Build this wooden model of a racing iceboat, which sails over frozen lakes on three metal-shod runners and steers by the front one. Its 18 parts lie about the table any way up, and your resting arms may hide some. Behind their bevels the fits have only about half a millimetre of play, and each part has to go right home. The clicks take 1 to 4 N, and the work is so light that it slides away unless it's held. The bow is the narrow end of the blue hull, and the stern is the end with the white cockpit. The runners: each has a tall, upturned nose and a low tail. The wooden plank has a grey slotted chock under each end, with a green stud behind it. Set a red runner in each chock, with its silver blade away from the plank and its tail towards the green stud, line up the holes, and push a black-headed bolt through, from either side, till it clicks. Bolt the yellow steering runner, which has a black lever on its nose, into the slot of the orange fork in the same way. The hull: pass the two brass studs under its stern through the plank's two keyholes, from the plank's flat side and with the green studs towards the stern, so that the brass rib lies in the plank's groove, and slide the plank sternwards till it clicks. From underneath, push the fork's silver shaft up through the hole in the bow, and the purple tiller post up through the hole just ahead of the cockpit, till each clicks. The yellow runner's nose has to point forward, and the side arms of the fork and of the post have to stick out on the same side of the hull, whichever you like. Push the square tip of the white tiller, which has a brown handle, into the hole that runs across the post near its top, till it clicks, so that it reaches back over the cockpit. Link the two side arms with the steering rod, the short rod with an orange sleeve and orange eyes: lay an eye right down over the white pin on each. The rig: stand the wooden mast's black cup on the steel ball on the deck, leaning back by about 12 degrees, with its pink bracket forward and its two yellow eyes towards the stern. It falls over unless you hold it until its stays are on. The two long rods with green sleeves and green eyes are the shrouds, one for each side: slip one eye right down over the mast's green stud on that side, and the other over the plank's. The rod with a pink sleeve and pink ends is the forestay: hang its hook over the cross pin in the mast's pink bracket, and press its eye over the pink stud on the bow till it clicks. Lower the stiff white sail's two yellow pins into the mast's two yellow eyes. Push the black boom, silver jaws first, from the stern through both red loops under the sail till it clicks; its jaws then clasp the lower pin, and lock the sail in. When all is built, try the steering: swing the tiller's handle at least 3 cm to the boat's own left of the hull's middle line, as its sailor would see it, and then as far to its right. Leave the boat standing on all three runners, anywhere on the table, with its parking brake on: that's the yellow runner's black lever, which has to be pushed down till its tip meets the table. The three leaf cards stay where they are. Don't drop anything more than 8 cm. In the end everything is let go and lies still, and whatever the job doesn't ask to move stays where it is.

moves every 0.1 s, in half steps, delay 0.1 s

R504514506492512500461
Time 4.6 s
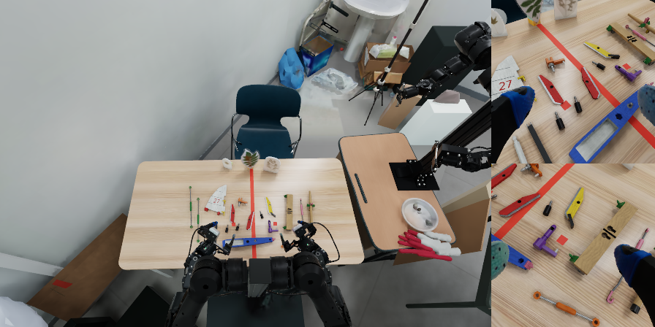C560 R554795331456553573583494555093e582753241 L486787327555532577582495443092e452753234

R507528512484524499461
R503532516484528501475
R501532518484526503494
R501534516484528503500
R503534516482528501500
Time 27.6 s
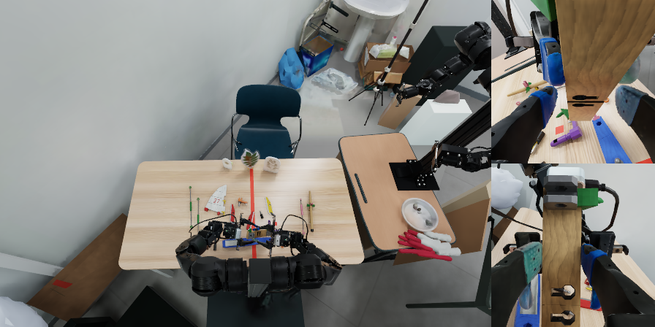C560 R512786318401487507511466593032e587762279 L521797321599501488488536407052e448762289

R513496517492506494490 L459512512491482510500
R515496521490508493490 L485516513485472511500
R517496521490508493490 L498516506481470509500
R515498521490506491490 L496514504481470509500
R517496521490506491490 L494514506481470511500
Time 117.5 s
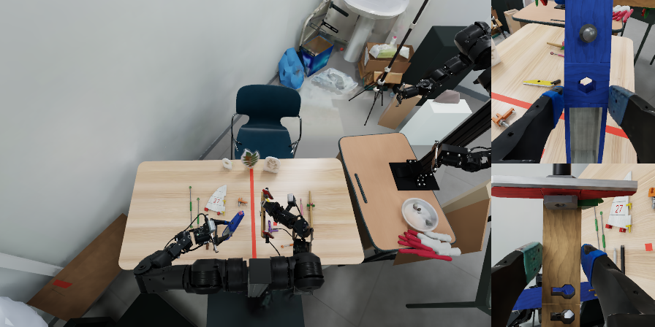C560 R523763348427533560538592495032e560773267 L493774324594508532533495406037e424735269

L490468499502494468490
L492466498504494466490
L492466498504492466490
L494466498504494466490
L496466498504494466490
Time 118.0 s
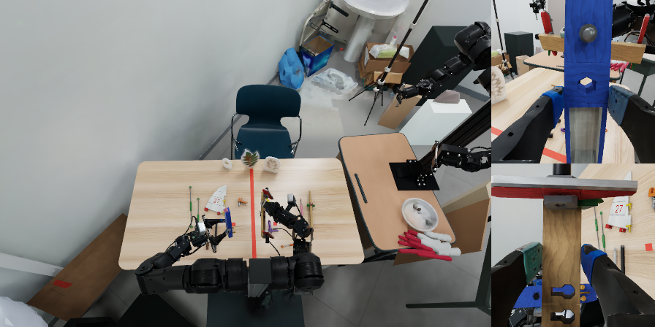C560 R523763348427533560538592495032e560773267 L491762324590476537536490407037e425737268

L496464500504492466490e504512508
R478510493496488506490 L516472507501494476490e505514512
R455520484491476510490 L539478514499498484490
R443524477489470511490 L532486508500502492490
R441522477489468511490 L512496501
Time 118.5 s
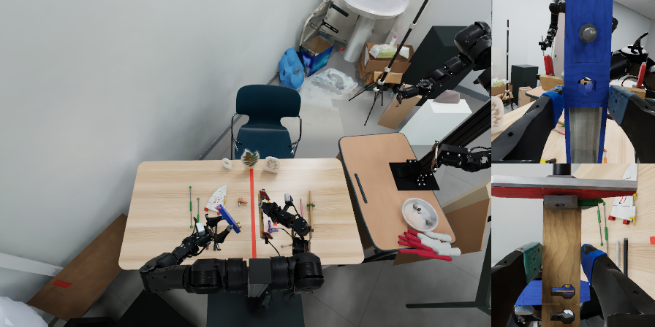C560 R517766346420533550535594495032e560773269 L495755326581457540537485408037e426741269

R445520479489472511490 L502504500
R453516481491476512490 L502506498
R461512484493480510490 L502506498
R476506491496488506490 L502506498
R480504491496490504490 L502506498
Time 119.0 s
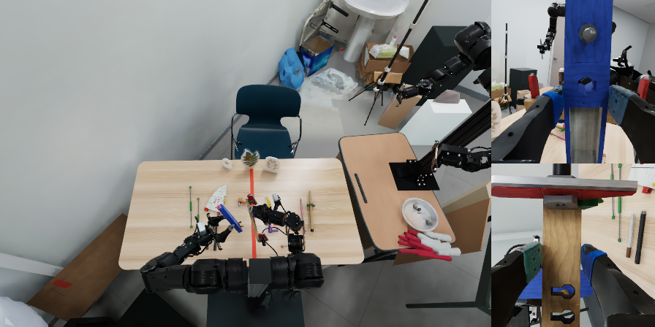C560 R508771343410530533529595494032e559773272 L494754326581457539537486408037e426741270

R479504489498488506490 L502506498
R477504489498488506490 L502504498
R480504491496490504490e508500508 Le497492510
R480502491498490504490e508500508 Le497492510
R484504491498490504490
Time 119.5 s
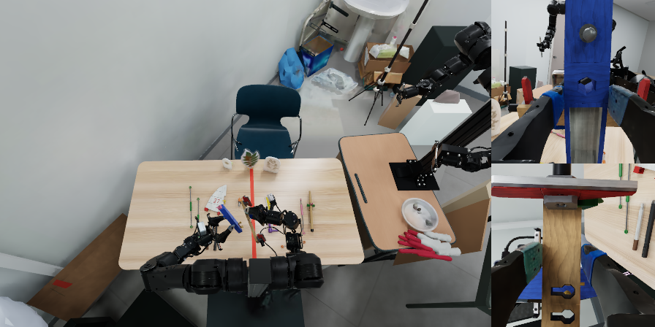C560 R503771341407527525527596494032e559773274 L495755325582459539536485408037e426741270

R484506491496492504490
R488502493498494502490
R492500494
R494498496
R496498496
